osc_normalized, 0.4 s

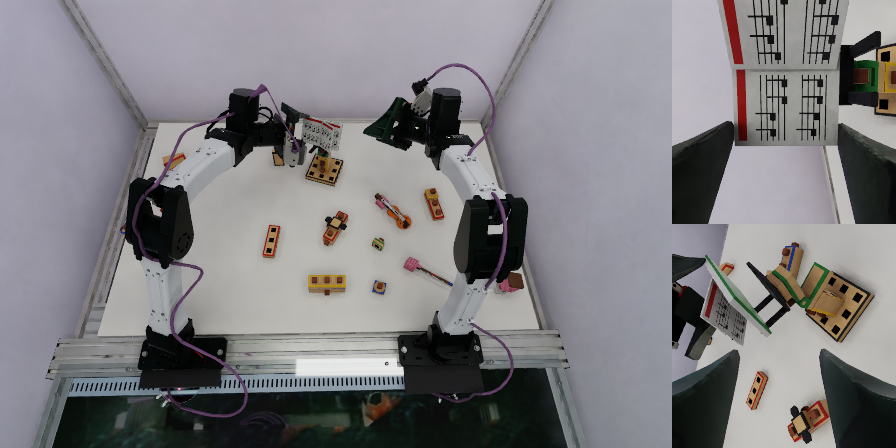R 493 -161 235, 65 69 -34, 28 -62 -73, 57. L 525 21 207, 33 -88 -34, -43 18 -88, 72. Camera -154 -36 928, 48 -3 -88, -2 -100 2

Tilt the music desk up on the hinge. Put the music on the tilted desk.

[-0.336, -0.069, -0.108, -0.141, 0.361, -0.199, -0.31, -0.001, -0.003, -0.001, 0.005, 0.005, -0.001, 0.30]
